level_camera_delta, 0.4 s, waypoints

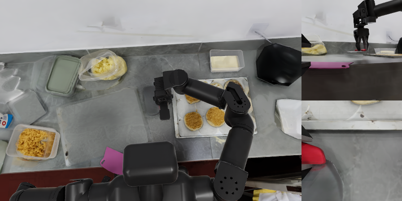R 62 1197 370, 10 100 1, -99 10 -10, 34. L -218 1216 -11, 41 1 91, -1 100 -1, 23. Camera 1245, -1 95 30, 100 1 0

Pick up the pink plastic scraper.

R492533497498501509517 L500500499500500500501
